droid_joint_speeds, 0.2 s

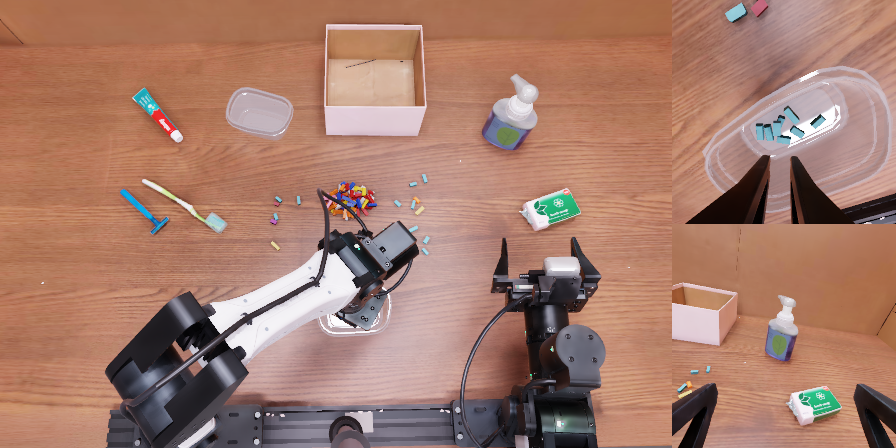R joints -3 1 0 -5 2 -12, 242 -269 178, 99 -9 -10, -7 -98 21, 91. L joints -52 102 64 -54 1 -22, 183 12 61, -1 0 -100, -50 -87 0, 14. Camera 24 31 909, 34 0 -94, -2 -100 0

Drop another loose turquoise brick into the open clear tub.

[0.00, 0.00, 0.00, 0.00, 0.00, 0.00, 0.00, 0.03, -0.01, 0.04, -0.04, 0.01, -0.03, 0.83]
